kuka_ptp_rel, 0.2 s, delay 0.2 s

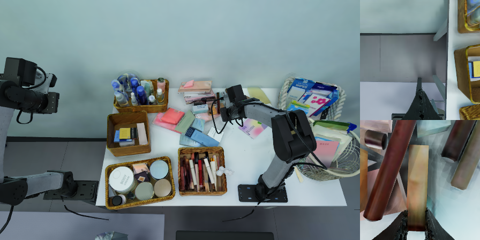R joints 19 103 58 -22 0 2, 366 -275 14, 37 11 -92, 29 -96 0, 19. L joints -4 71 94 -89 -2 -4, 235 391 287, 39 0 -92, 1 -100 0, 0. Camera -153 -43 950, 46 -1 -89, 2 -100 2

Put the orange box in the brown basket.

R: PTP_REL {A1 -0.14, A2 -3.44, A3 4.43, A4 -8.01, A5 0.02, A6 -0.09}
R: GRIP(12.4)
